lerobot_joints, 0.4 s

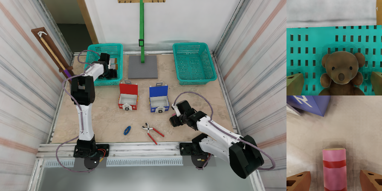R joints 31 55 21 -30 1 4, 183 -208 23, 37 18 -91, 43 -90 0, 57. L joints -7 130 100 -36 -4 -10, 526 255 18, 39 3 -92, 7 -100 -1, 77. Camera -172 -3 950, 49 0 -87, -1 -100 -1
{"right_j1.pos": 30.5, "right_j2.pos": 55.4, "right_j3.pos": 20.7, "right_j4.pos": -30.4, "right_j5.pos": 1.2, "right_j6.pos": 3.8, "right_grip.pos": 61, "left_j1.pos": -7.3, "left_j2.pos": 129.9, "left_j3.pos": 99.8, "left_j4.pos": -36.3, "left_j5.pos": -4.5, "left_j6.pos": -10.2, "left_grip.pos": 83}

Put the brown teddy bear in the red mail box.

{"right_j1.pos": 30.2, "right_j2.pos": 56.4, "right_j3.pos": 19.2, "right_j4.pos": -28.6, "right_j5.pos": 0.9, "right_j6.pos": 2.7, "right_grip.pos": 60, "left_j1.pos": -7.7, "left_j2.pos": 129.9, "left_j3.pos": 98.3, "left_j4.pos": -34.5, "left_j5.pos": -4.3, "left_j6.pos": -10.2, "left_grip.pos": 82}
